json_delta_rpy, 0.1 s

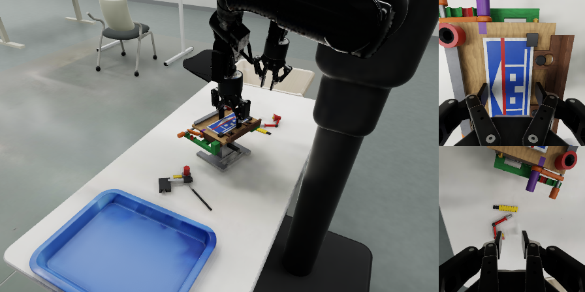R 288 -130 205, 13 -4 -99, 99 6 13, 32. L 324 69 146, -2 -2 -100, -98 22 1, 72. Camera -76 807 677, 41 -69 -60, -86 -52 1

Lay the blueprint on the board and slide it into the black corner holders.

{"right": {"position": {"x": 2.6, "y": -1.0, "z": -2.4}, "rotation": {"roll": 1.1, "pitch": 0.4, "yaw": -3.9}}, "left": {"position": {"x": -0.1, "y": 0.0, "z": 10.5}, "grip": 0.80}}
